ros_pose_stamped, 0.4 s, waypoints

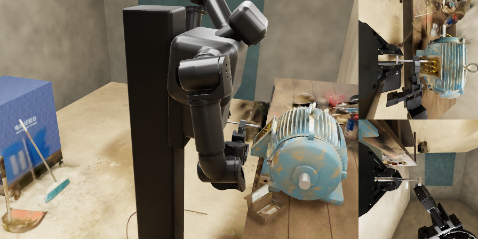R 46 326 221, -3 98 18, 1 -18 98, 8. L -33 320 249, 57 1 -82, 1 -100 0, 29. Camera 248 -1054 861, -32 85 -42, 94 35 0
right_pose: {position: {x: 0.0463, y: 0.3256, z: 0.2211}, orientation: {x: 0.009, y: -0.640, z: -0.768, w: 0.014}}
right_gripper: {position: 0.0081}
left_pose: {position: {x: -0.0333, y: 0.3196, z: 0.2493}, orientation: {x: -0.955, y: -0.006, z: -0.297, w: 0.003}}
left_gripper: {position: 0.0292}

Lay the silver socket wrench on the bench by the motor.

right_pose: {position: {x: 0.0436, y: 0.3250, z: 0.2210}, orientation: {x: 0.016, y: -0.642, z: -0.767, w: 0.012}}
right_gripper: {position: 0.0000}
left_pose: {position: {x: -0.0125, y: 0.3124, z: 0.2209}, orientation: {x: -0.956, y: -0.007, z: -0.292, w: -0.002}}
left_gripper: {position: 0.0300}
